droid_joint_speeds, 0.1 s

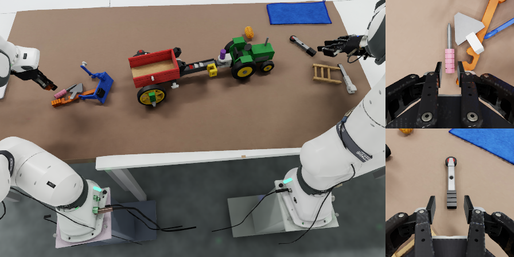R joints 5 6 -37 -137 81 130 -130, 535 -581 77, 62 46 -64, 59 -81 -1, 45. L joints -40 -35 58 -156 25 140 50, 394 526 78, 17 -18 -97, -75 -67 0, 26. Camera -235 17 914, 44 -3 -90, -6 -100 0

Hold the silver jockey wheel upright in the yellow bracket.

[0.00, 0.01, 0.00, 0.01, 0.00, 0.00, 0.00, 0.48, 0.00, 0.00, 0.00, 0.00, 0.00, 0.00, 0.00, 0.70]
